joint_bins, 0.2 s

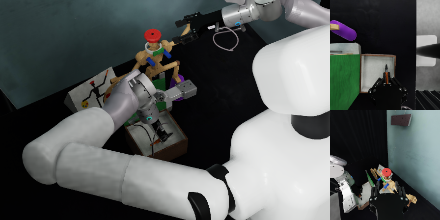R joints 72 53 -66 -103 77 35 8, 526 -20 346, 51 72 -47, 83 -56 3, 59. L joints -95 42 112 -104 -48 47 -36, 375 112 96, 0 -26 -96, -99 -10 2, 9. Camera -246 435 1118, 55 -29 -79, -46 -89 1

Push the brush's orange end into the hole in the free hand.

118 145 128 126 125 111 140 206 124 129 120 127 121 130 127 1
